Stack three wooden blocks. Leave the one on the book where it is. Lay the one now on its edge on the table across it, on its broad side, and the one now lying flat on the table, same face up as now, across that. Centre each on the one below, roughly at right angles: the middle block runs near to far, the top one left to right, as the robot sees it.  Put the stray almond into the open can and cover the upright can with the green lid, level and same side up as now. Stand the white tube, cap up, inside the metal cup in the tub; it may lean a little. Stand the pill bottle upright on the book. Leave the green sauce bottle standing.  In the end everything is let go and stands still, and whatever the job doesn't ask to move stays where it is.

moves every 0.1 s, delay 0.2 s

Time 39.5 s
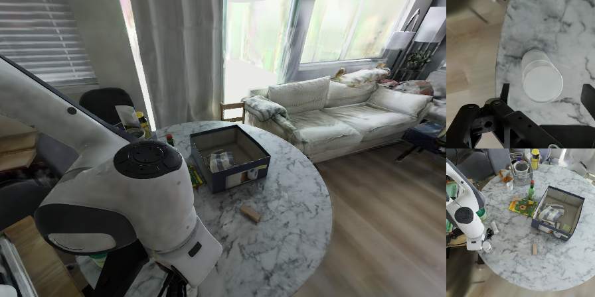C536 R481619290499600499488501599079e389480281

R500505500
R501512500
R501519500
R500522500
R500523500
R499518500
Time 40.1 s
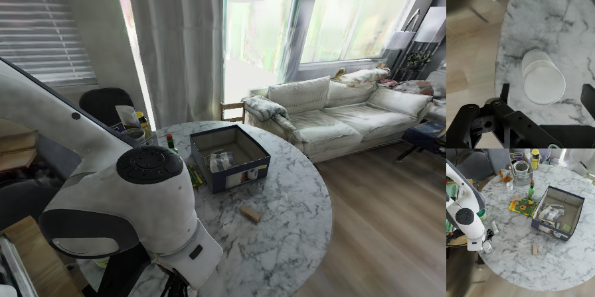C536 R481622290500600499488501599079e391481281

R499512500
R500506500
hold
hold
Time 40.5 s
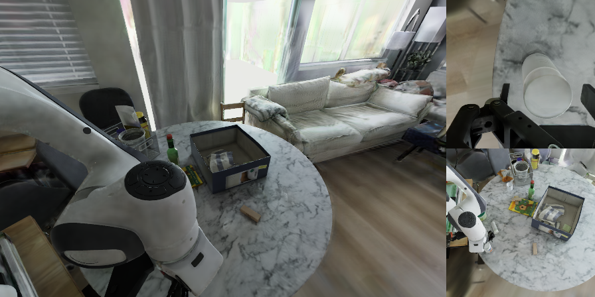C536 R481627290499600499488501599079e395483280

hold
R500499500500500499460
R500499500500500499460
R499499500500500500460
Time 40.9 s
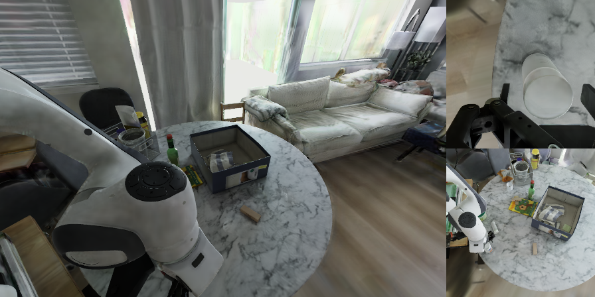C536 R481628290499600499488501599078e396483280

R498500500500500500460
R498500500500500500460
R498500500500500500460
R498500500500500500460
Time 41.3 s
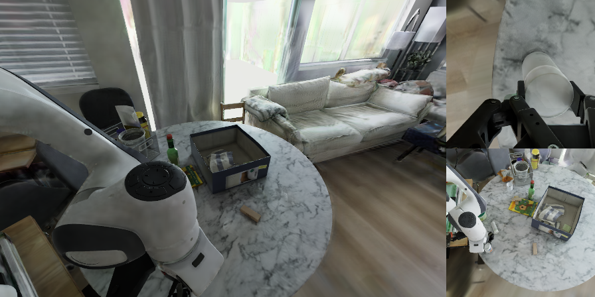C536 R481628290500600499488501599050e396483280

R498500500500500500460
R498500500
R498500500
R498500500
R498500500
R498500500
R498500500
R498500500
R498500500
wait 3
